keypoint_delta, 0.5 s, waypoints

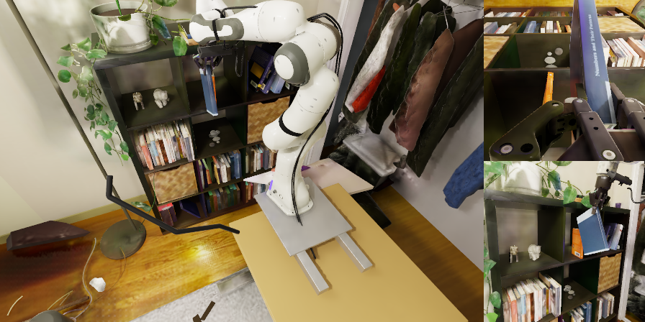R -158 551 1157, -11 97 21, -93 -3 -36, 26. Camera 1211, 0 70 71, 100 0 0

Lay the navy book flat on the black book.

R561455481412493466463483486
